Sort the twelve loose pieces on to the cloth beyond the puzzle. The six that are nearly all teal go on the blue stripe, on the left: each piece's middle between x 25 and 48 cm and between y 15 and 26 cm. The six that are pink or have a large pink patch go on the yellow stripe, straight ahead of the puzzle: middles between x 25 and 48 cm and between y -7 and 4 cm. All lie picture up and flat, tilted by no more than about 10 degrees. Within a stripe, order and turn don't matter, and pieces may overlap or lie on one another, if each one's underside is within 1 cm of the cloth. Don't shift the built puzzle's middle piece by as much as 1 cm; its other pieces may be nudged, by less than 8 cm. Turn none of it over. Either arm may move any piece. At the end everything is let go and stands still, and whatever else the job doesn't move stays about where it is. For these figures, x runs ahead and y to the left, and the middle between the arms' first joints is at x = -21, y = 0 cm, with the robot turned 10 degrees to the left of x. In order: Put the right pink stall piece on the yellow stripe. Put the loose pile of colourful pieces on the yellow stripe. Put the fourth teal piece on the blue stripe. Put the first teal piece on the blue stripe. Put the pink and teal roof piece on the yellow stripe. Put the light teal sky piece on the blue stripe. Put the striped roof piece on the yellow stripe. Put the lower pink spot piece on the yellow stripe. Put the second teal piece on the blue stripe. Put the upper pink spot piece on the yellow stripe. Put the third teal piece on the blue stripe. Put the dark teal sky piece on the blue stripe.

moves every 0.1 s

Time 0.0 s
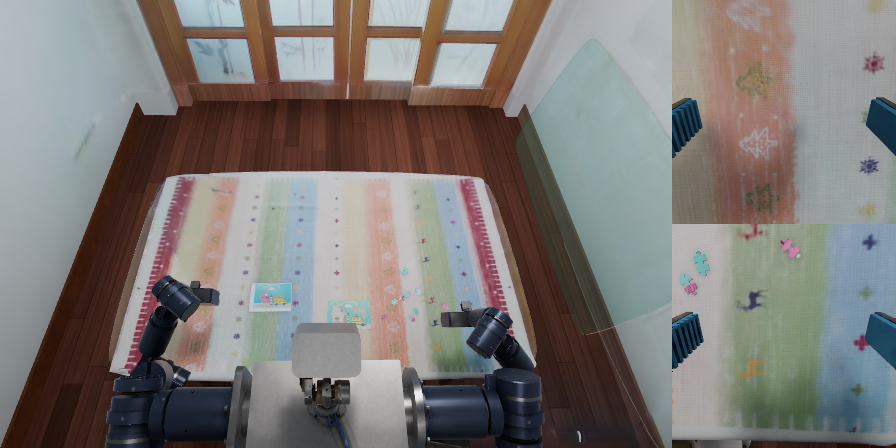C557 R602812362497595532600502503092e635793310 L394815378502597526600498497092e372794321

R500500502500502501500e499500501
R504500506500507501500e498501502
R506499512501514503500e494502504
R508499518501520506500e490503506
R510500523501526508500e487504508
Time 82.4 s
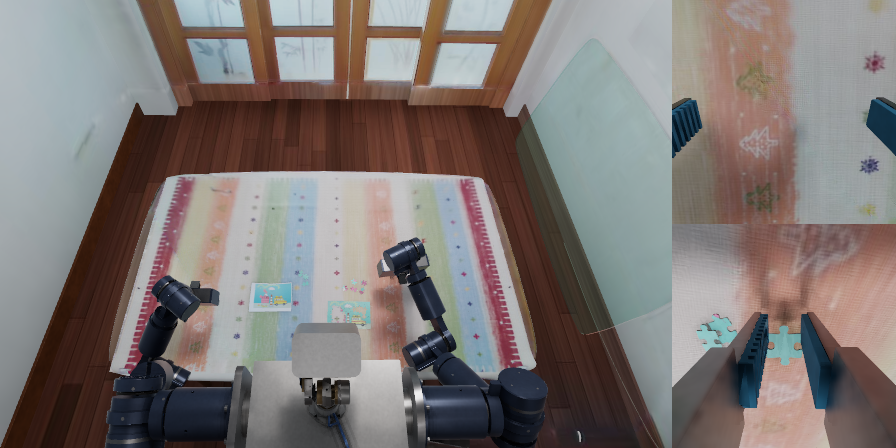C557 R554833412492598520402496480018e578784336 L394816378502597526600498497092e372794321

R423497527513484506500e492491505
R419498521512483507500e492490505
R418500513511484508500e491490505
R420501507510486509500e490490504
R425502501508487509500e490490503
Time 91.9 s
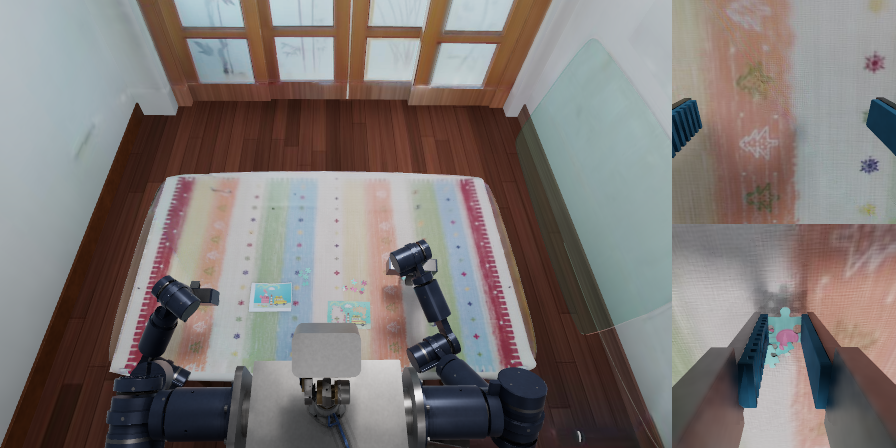C557 R563834412497597522400497502018e583787334 L394816378502597526600498497092e372794321

R423503520517490507500e500507490
R421505507513489509500e499507490
R433505497509491508500e499505491
R458504495505494505500e499503495
R484502497501497502500e500501498
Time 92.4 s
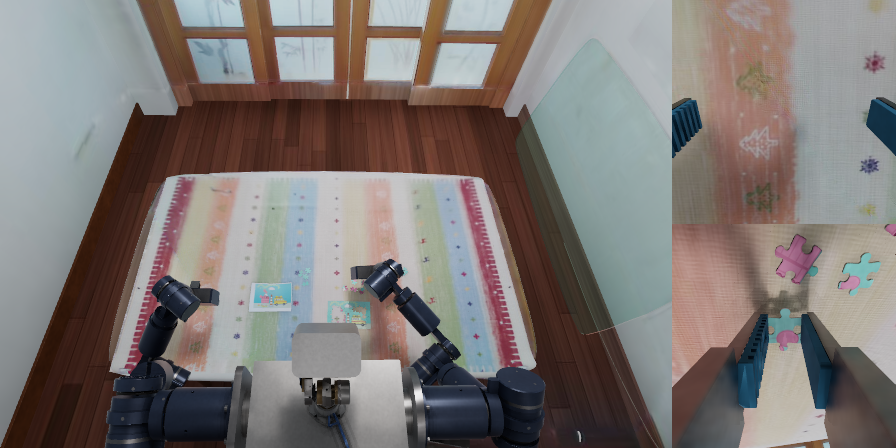C557 R532836414481591538402486486018e582789330 L394816378502597526600498497092e372794321

R497500500
hold
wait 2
R500502500
R500503500
R501503500
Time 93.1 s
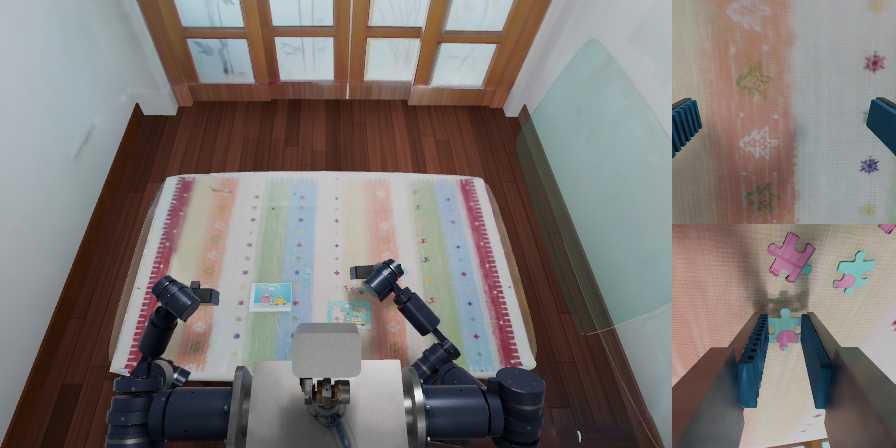C557 R531836414481590538402485486018e582789330 L394816378502597526600498497092e372794321

R500503500
R500502500500500500514
R500500500500500500509
hold
hold
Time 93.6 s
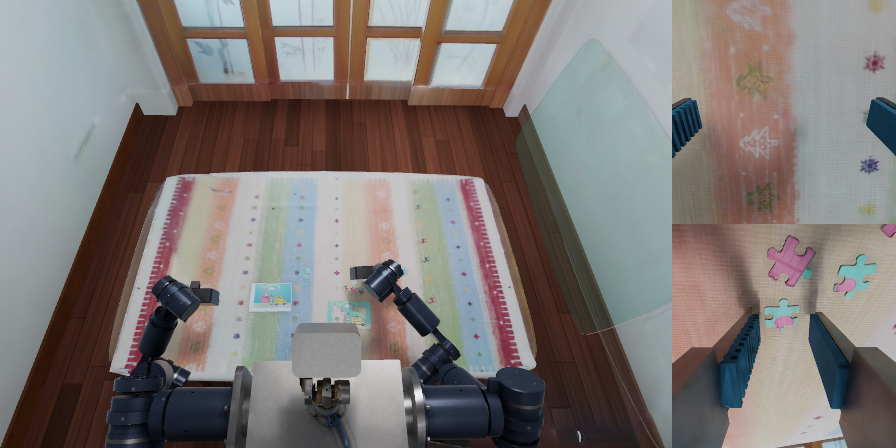C557 R531836414480590538402485486028e582789330 L394816378502597526600498497092e372794321

hold
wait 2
R500494500
R500488500
R500492500
hold
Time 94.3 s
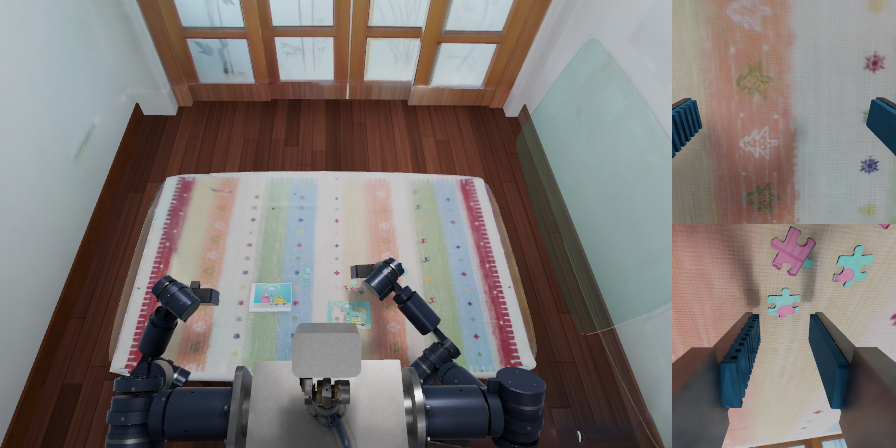C557 R532834414481590538402485486028e582788332 L394816378502597526600498497092e372794321

hold
hold
R511501505500500498500e501499502
R537502517497500494500e503493511
R564503524493500489500e506484521
R575503522490499488500e507479525
